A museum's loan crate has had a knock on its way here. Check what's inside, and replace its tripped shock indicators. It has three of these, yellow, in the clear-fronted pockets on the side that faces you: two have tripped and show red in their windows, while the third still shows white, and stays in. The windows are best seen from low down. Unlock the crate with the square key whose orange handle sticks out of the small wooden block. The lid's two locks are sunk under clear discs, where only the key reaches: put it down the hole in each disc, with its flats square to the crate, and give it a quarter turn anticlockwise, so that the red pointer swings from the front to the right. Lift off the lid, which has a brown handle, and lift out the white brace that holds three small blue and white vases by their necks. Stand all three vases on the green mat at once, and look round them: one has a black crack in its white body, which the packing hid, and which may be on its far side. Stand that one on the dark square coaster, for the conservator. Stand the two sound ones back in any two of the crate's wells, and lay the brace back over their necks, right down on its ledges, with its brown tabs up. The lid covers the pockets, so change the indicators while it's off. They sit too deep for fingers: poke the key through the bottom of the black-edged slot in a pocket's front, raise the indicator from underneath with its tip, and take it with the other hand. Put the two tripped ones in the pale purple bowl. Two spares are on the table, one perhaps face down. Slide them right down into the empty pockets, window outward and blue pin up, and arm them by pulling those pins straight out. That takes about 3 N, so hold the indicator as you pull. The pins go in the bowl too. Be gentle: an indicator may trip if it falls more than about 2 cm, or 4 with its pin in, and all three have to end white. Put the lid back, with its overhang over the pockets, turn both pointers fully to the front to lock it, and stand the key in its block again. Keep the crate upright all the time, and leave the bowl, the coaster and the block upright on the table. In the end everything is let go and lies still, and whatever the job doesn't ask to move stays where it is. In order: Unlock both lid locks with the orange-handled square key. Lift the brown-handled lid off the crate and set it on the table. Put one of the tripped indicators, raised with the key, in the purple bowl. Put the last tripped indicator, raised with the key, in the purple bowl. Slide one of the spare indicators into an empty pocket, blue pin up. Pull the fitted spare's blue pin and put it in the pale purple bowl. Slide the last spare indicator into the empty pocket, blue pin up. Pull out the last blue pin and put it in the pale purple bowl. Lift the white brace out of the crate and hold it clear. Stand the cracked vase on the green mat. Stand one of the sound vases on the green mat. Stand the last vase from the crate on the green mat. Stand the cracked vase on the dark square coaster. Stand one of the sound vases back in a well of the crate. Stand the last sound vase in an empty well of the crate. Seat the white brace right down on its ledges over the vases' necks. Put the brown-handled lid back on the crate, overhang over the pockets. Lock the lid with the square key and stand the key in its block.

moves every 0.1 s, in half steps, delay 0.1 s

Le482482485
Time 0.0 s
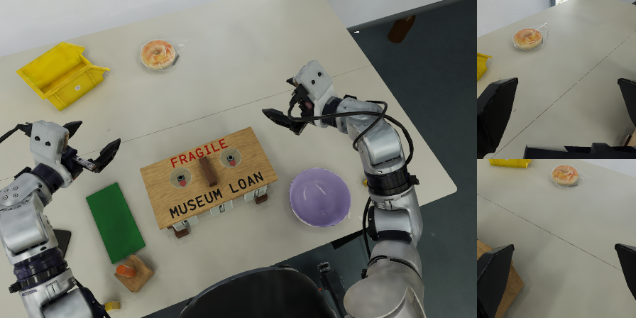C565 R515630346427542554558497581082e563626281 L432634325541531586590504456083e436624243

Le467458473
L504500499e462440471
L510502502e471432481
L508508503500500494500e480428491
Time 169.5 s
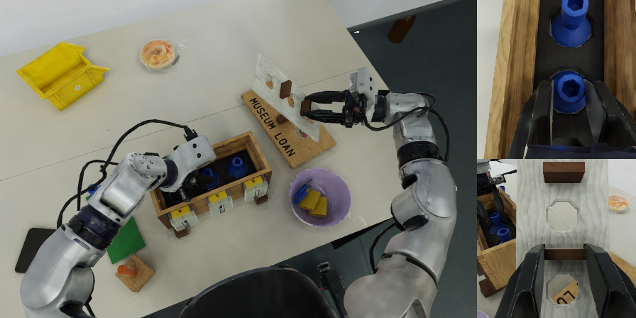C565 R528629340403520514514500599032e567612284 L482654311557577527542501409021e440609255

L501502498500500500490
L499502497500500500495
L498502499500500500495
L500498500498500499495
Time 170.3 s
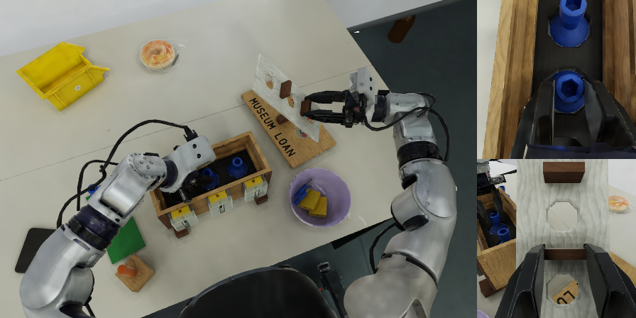C565 R528629340403520514514500599032e567612284 L482654310557577527542501409021e440608255

L499436502
L499422502
L501414503
L501416503
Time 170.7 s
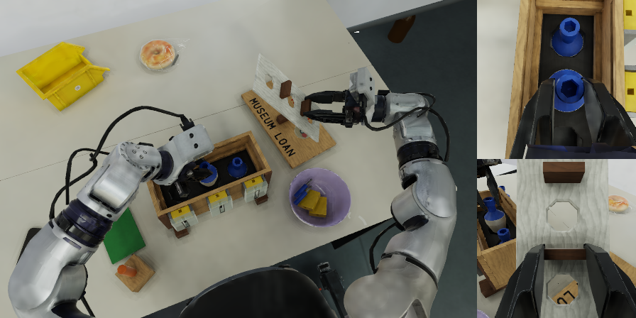C565 R528629340403520514514500599032e567612284 L482643310557578527542501409021e440603256

L499424502
L497446503
L497460503
L499476504
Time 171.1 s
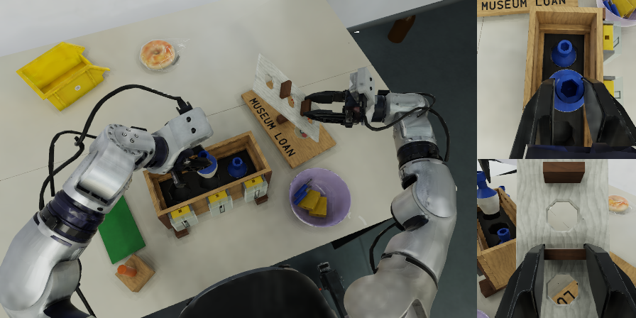C565 R528629340403520514514500599032e567612284 L483633310557578526541500409021e441597256

L499484504
L499488504
L501488503
L499490504
L499488504
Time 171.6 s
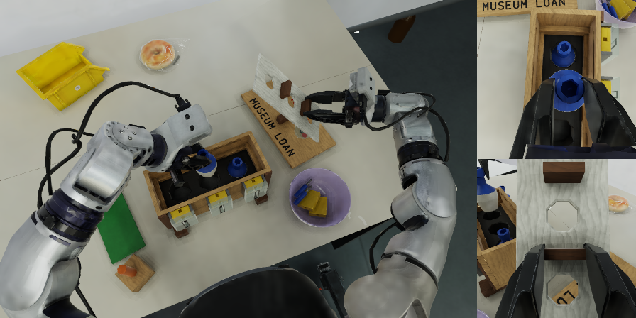C565 R528629340403520514514500599032e567612284 L482631310557578526541500409021e441596257

L499492504
L499494502
hold
hold
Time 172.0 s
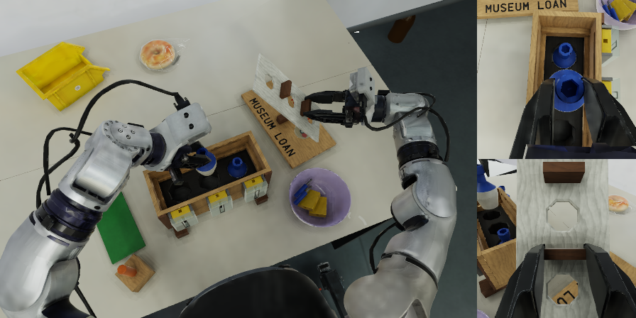C565 R528629340403520514514500599032e567612284 L482630310557577527541500409021e441595256

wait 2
L491498497501494503500
L479496494501490504500
L450490484499476508500
L430486476500466511500
L405480467502454513500
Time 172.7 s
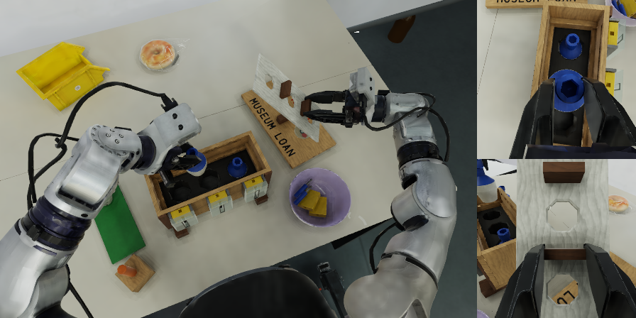C565 R528629340403520514514500599032e567612284 L473628308550579535554503416021e437594251

L395478461501448515500
L392496458500448513500
L394516459498448510500
L403548462497454501500
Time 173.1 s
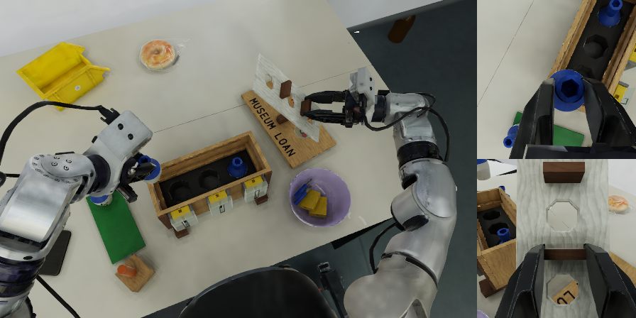C565 R528629340403520514514500599032e567612284 L454625301530581550577510438021e431593240

L412566466497458497500e476522432
L421580471501464492500e481522431
L426588475502466488500
L436594477500470487500
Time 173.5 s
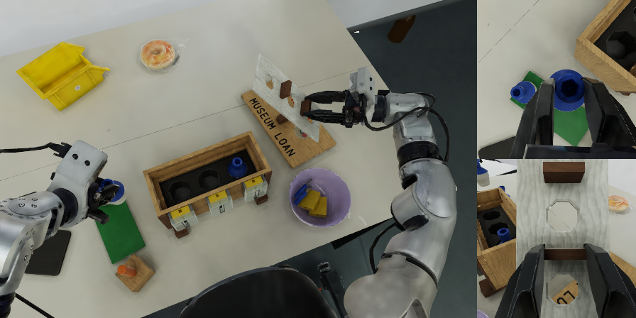C565 R528629340403520514514500599031e567612284 L439637295519581555590507458021e427596230

L442582483504472489500
L457572490505480493500
L469568493504486495500
L484556498501494498500
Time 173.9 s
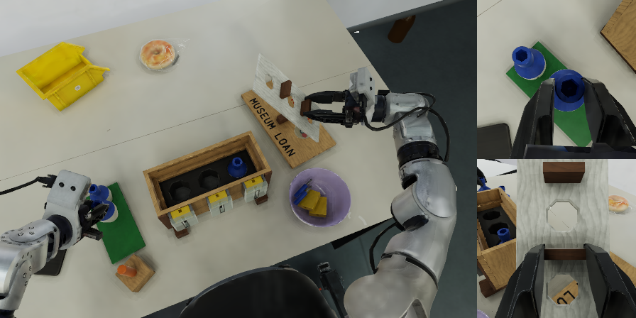C565 R528629340403520514514500599031e567612284 L431652292516580558596501472021e426601223

L492550497
L494538498
L496532494
L496524494
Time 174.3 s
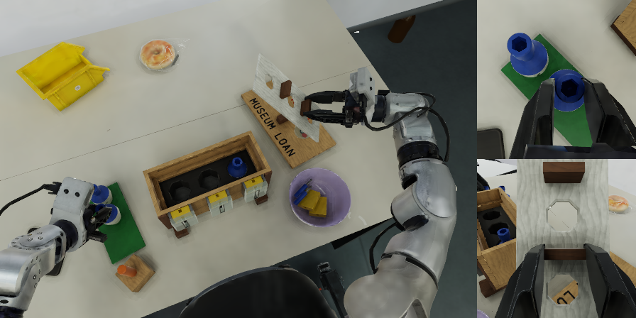C565 R528629340403520514514500599031e567612284 L430659292516579559596500473021e426604223

L498520493
L498516493
L498514493
L498514493497498501518
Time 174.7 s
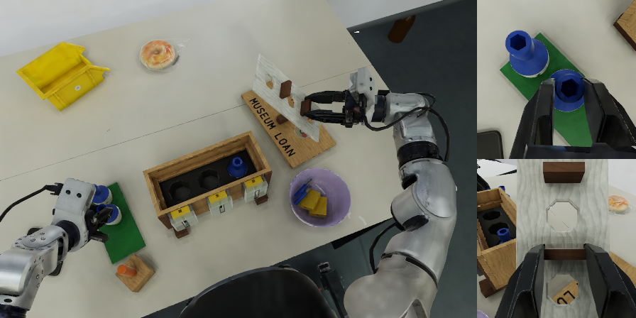C565 R528629340403520514514500599031e567612284 L429660292516579559596501473021e426604223

L499514491497498501518
L500510494498500499511
L501504496
hold
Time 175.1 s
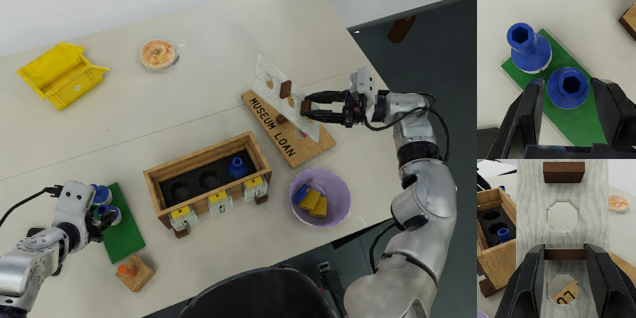C565 R528629340403520514514500599031e567612284 L429661292515579559597501474038e426605223

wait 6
L498496499
L499490497
L499476496
L502464494
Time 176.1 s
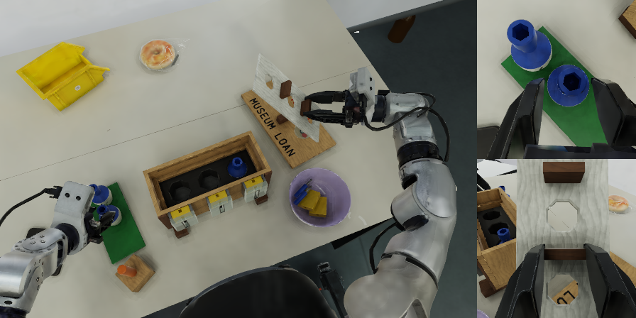C565 R528629340403520514514500599031e567612284 L428661291515580559597501474038e426604223

L518450502503504497500
L532446505504508495500
L561446518505516491500
L584450527507522488500
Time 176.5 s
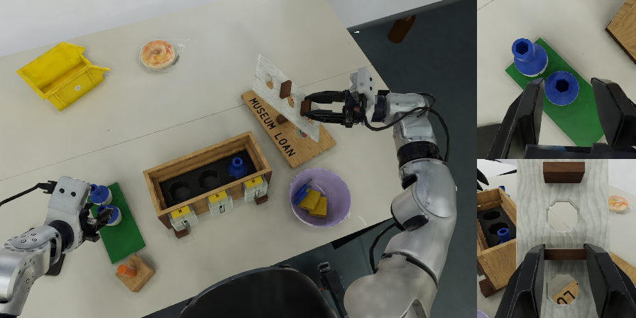C565 R528629340403520514514500599031e567612284 L431653291517579559596501471038e426601222

L608452537509528486500
L619454542510530484500
L623462543509534486500
L621470542508536490500
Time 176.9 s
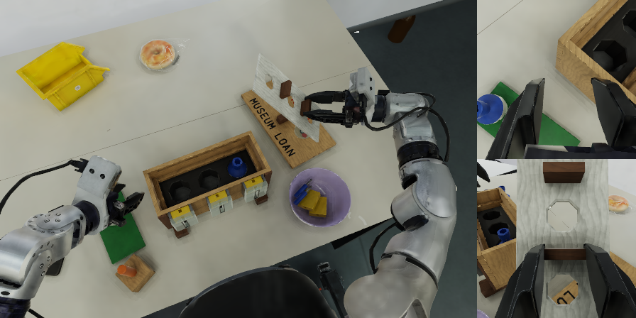C565 R528629340403520514514500599031e567612284 L453644300537572559588494452038e428602232

L621484542504542499500
L618498543500548506500
L614514544497552514500
L608524544496554518500
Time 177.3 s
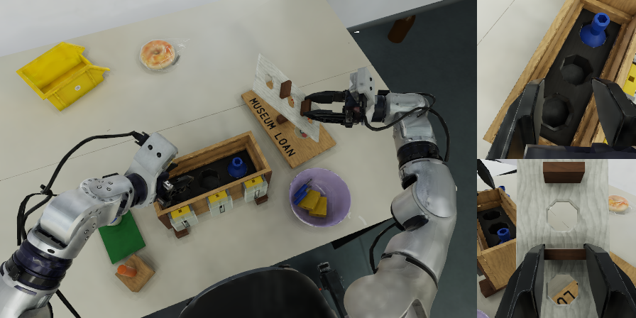C565 R528629340403520514514500599031e567612284 L474642307552570548572495430038e433604245

L594526539496550518500
L580520538498544516500
L551514529500530513500
L533508521501520509500
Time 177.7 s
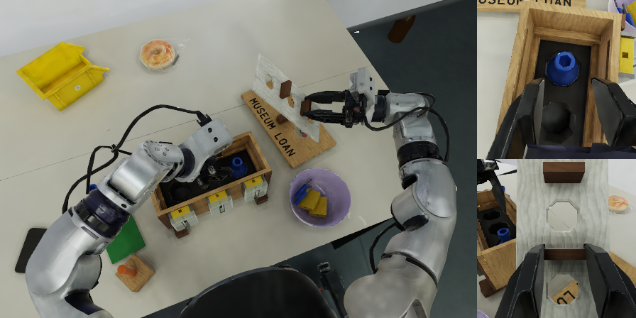C565 R528629340403520514514500599031e567612284 L493646314558576528545498411038e445603261

L515500512501510504500
L510494508
L505492504
L508492503
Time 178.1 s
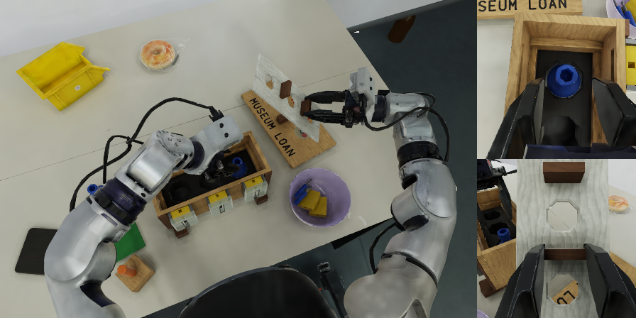C565 R528629340403520514514500599031e567612284 L494647315558578525542498409038e449603263

L508492501
L508492501
L506494500
L504496501
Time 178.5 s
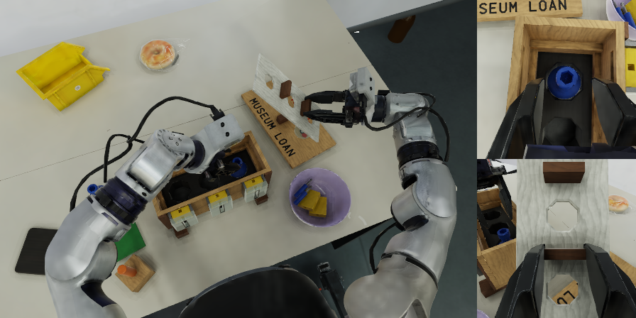C565 R528629340403520514514500599031e567612284 L495646316558577525542499409038e449602263

hold
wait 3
L502506501
L501512503
L505524504
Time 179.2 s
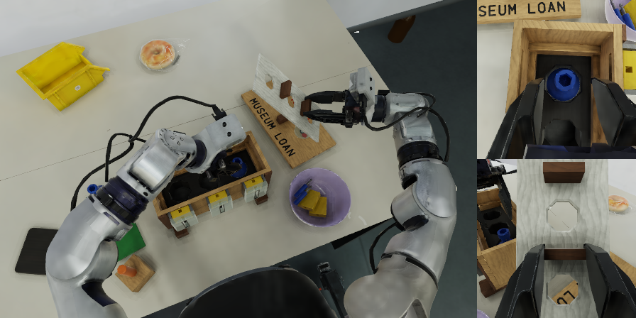C565 R528629340403520514514500599031e567612284 L496646316558577525541499409038e450603264

L506538507502498501500
L506540507
L504536506
L502526505
